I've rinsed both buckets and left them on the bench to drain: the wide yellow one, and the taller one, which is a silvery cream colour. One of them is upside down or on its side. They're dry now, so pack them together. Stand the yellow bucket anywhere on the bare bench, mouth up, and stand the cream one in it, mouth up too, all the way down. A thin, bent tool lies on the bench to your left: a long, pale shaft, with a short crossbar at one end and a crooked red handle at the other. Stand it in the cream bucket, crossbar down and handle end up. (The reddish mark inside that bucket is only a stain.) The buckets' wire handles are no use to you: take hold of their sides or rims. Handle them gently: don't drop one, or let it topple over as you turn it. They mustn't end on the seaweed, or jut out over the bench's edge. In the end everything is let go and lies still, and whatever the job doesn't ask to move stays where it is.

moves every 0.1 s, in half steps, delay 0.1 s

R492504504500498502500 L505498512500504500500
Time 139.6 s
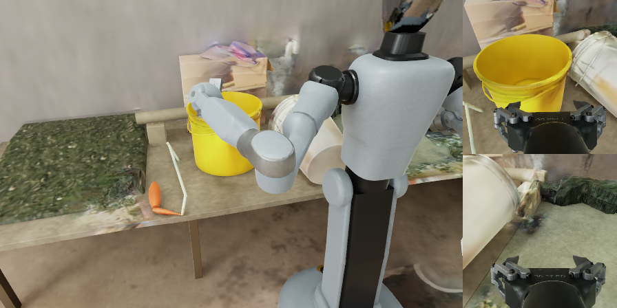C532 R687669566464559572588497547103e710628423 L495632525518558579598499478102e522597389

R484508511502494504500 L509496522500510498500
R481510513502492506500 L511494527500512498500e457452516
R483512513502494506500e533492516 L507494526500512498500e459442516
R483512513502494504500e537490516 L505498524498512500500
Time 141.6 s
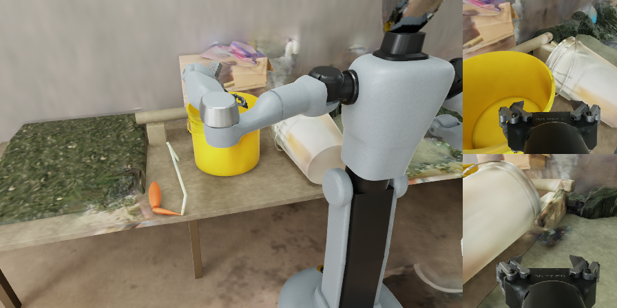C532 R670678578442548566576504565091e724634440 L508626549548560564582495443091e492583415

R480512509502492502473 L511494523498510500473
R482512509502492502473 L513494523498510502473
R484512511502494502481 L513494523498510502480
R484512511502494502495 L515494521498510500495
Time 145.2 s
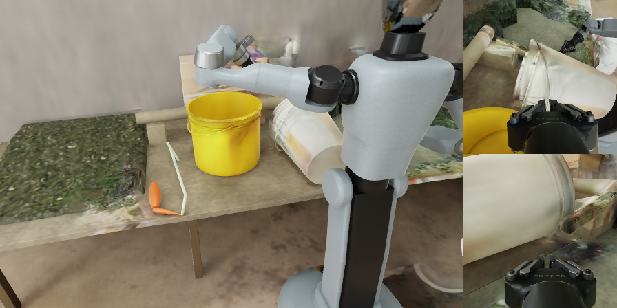C532 R648694594418539541543497590009e728647477 L541620581563576516540486409009e481567482

R492510510502492498500 L523506517494506506500e520460541
R495512512502494498500 L521506515494506506500e522454539
R492510510502494498500 L515504513494506508500
R492510510502492498500 L517506513494506508500
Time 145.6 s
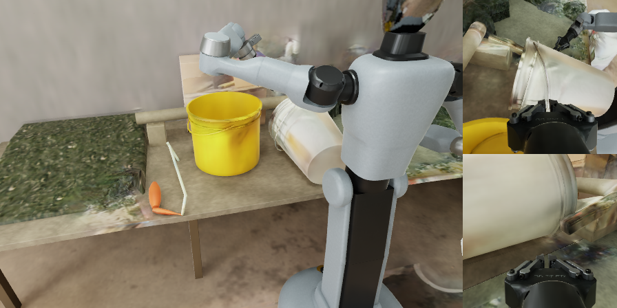C532 R647696597416539537538494592009e727648483 L547621584560580508535483408009e485560492

R491508512504492498500 L519510513492504508500
R491508516504492498500 L521514513492504508500e532456541
R489508515502492498500 L521516513492506510500e536448540
R491508514502492498500 L517514513493506512500
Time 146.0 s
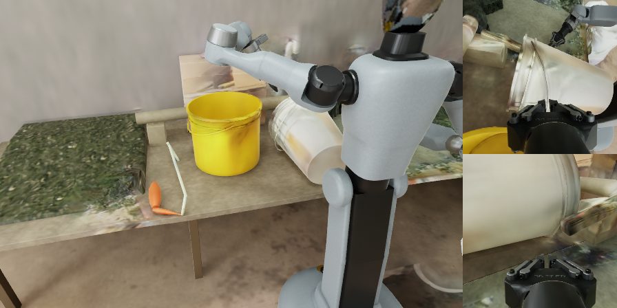C532 R645697600415540533533491594009e726649489 L552623586555583502532481407009e490554500

R491508512504492498500 L517512511494504508500
R491508516504490498500 L513516511492502510500
R487508517504490498500 L509522512493502514500e546454538
R489506523504490498500 L513524511493502514500e552448540
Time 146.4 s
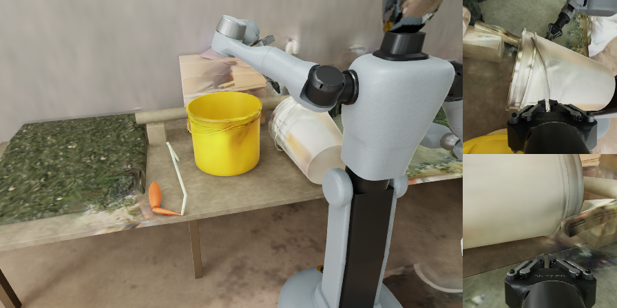C532 R643698603413541529526488596009e724649495 L555626588549587495530478407009e497549508

R487506519504490498500 L505524512493500516500
R489506519504492496500 L504522510493500514500
R489506519504490496500 L500524510495500514500
R487502521504490498500 L494528508495498516500e549466530
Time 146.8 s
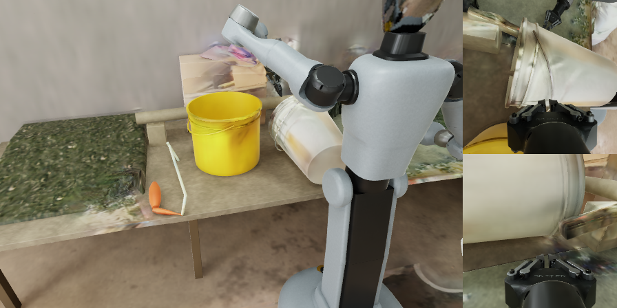C532 R641699606413542524520485597009e722649502 L558631590539591490532477408009e506542515

R487500525504490498500 L492530508493498516500e558460531
R487502521504488496500 L488526509495498518500
R491502516504492496500 L488518509497498512500
R489500517504494498500 L486518507497496512500e541478518
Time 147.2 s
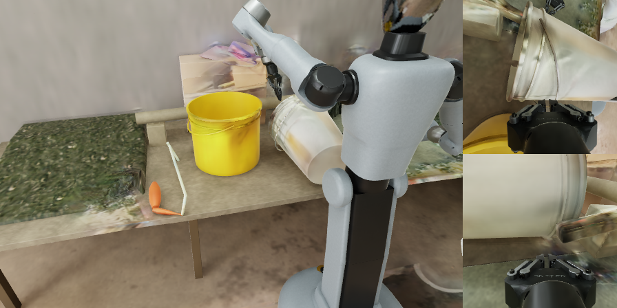C532 R639699611412543519512481597009e719649510 L557636591529595487535476409009e515537521

R487502517504490496500 L480520507497494516500e549472520
R485498519504490496500 L476520509499496518500
R487496521504492496500 L478518509499496514500
R489500517504492496500e498486534 L480518507499496514500e541486516
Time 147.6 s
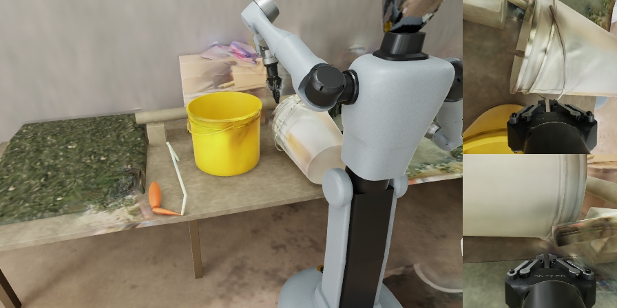C532 R637699614412545515506478597009e716648516 L554640592520597485540478411009e523533524

R492500510502494498500e503484526 L488512505498498510500e543480514
R494504504 L492510504500500506500
R490506502 L492514504500498504500
R486504503 L496518502500498504500e522494509
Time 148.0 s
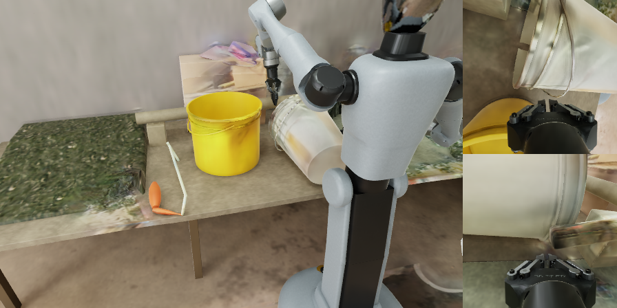C532 R635699616412546513502477597009e716646521 L552643593514598485543480412009e529532526

R484502503500498500500 L498516502e528492509
R488502503 L494512502500500506500
R488502501502498500500e502492510 L494512500
R490504498e506492508 L498512500500498504500
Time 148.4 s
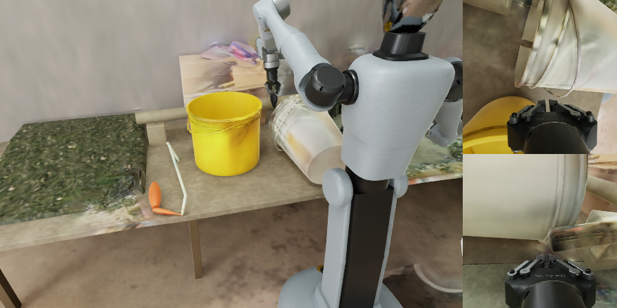C532 R632699617412546513502476597009e715646522 L551646593512598485544481412009e532531528

R494506498 L498512500
R494502502500498498500 L500510498
R492502502 L500510498498500502500e520496507
R490502500 L500510498e524496509
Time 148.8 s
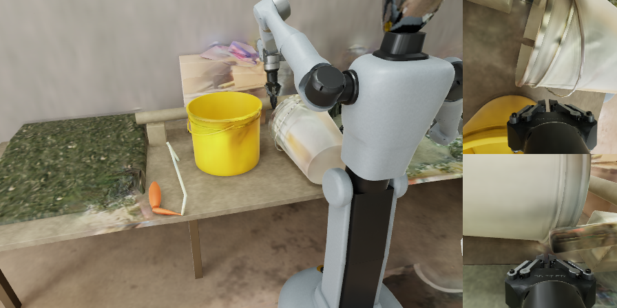C532 R631699617412546512501476597009e715645523 L551648593511598485545482413009e533531529

R490504498 L496508502500500504500
R490502500 L494506504
R490502500 L498508502
R490502500500498500500 L498510502500498502500
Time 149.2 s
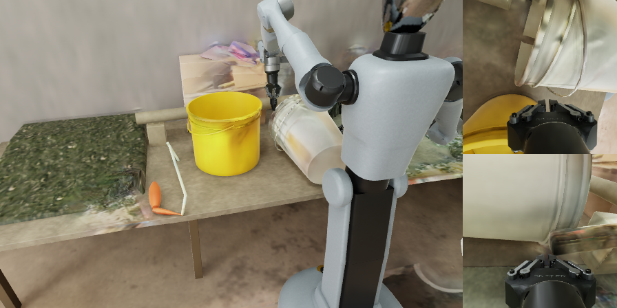C532 R630699618412547512500476597009e714645524 L550650593509598485545482413009e536531530

R490502500 L498510502
R490502500e502494508 L500508502500500504500
R494504498e504492506 L498506502e514498505
R500504500
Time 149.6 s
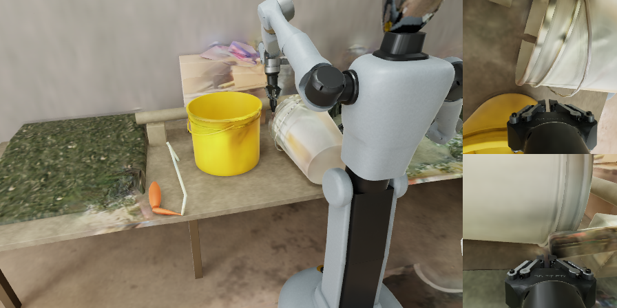C532 R628699618412546511500476597009e714645525 L550651593507599484546483413009e536532530

hold
hold
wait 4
R503502488508506500500 L504500500
R505504478516512499500 L506500500
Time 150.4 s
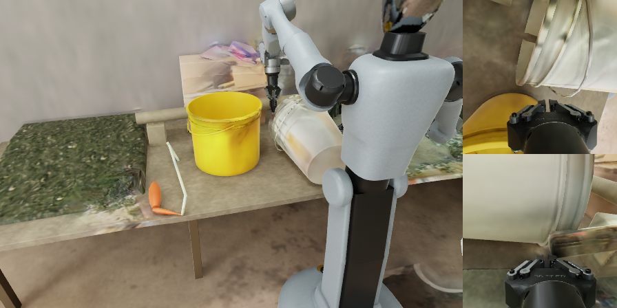C532 R628699618412546513501475597009e715645524 L550652594507599485546483413009e538532531

R505508472510506500500 L504500500
R497500476514510501500 L506502498500498500500
R495492486526520501500 L510502498
R493496474528522501500 L512502497498498498500
